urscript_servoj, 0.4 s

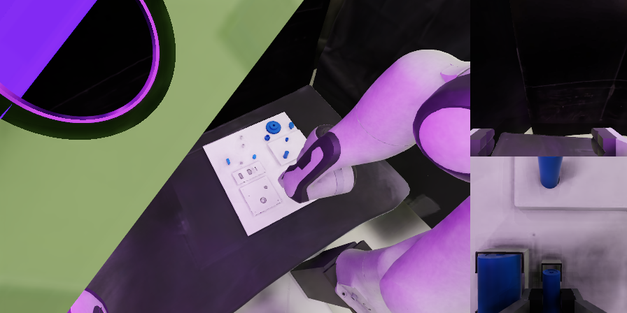R joints -3 17 -2 -163 17 180 30, 337 -308 36, 0 -1 -100, -12 -99 0, 13. L joints 1 -39 0 -158 2 177 44, 463 259 495, 85 2 -53, 1 -100 -2, 78. Camera 197 71 813, 39 -26 -89, -55 -83 0
servoj([-0.0560, 0.2932, -0.0292, -2.8426, 0.3023, 3.1367, 0.5155]) # right
rq_move(213) # right
servoj([0.0215, -0.6824, 0.0010, -2.7654, 0.0372, 3.0937, 0.7766]) # left
rq_move(0) # left

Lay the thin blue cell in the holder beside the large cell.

servoj([-0.0644, 0.3132, -0.0224, -2.8297, 0.3059, 3.1422, 0.5097]) # right
rq_move(255) # right
